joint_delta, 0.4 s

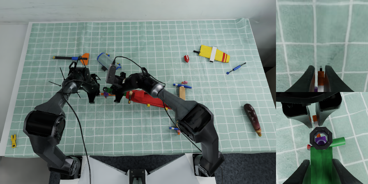R joints 43 119 -91 36 38 -60, 331 117 103, 11 60 -79, 98 -18 0, 21. L joints -11 106 -69 -10 55 -96, 336 198 49, 1 -12 -99, 100 1 1, 9. Camera 6 0 928, 36 -1 -93, -2 -100 0

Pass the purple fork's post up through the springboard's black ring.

R500500500500500500487 L501495493501517498491
